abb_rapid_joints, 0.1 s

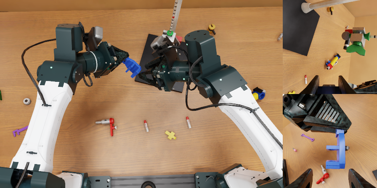R joints 26 85 75 -30 -41 -4, 317 20 297, 25 84 -49, 81 -45 -37, 44. L joints -8 87 78 -40 43 -42, 369 83 286, 39 -75 -54, 9 -55 83, 23. Camera 34 43 928, 32 -1 -95, -3 -100 0
T_ROB_R: MoveAbsJ [25.8,84.8,74.8,-30.4,-41.3,-3.7], vmax, fine, tool0;
T_ROB_R: g_MoveTo 43.6;
T_ROB_L: MoveAbsJ [-8.2,86.5,78.1,-39.6,43.1,-42.0], vmax, fine, tool0;
T_ROB_L: g_MoveTo 23.5;

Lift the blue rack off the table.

T_ROB_R: MoveAbsJ [26.3,86.5,73.9,-29.5,-40.8,-3.4], vmax, fine, tool0;
T_ROB_R: g_MoveTo 42.6;
T_ROB_L: g_MoveTo 0.0;
